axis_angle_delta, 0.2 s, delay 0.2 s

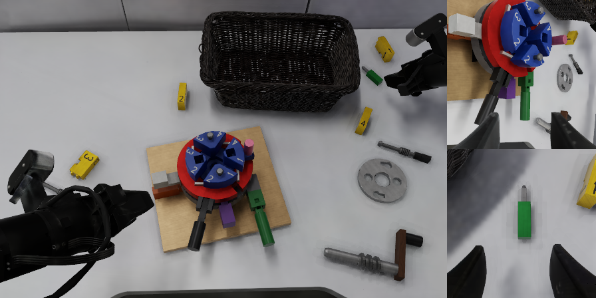R 516 -339 63, 51 38 -77, 60 -80 0, 43. L 190 115 204, 51 -61 -61, 16 -63 76, 31. Camera -9 9 698, 50 -1 -87, -1 -100 1

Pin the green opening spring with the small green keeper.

right position: 1.0 0.1 -0.3; rotation: 0.09 -0.85 -0.52 1.4; gripper: 2.9
left gripper: 3.2
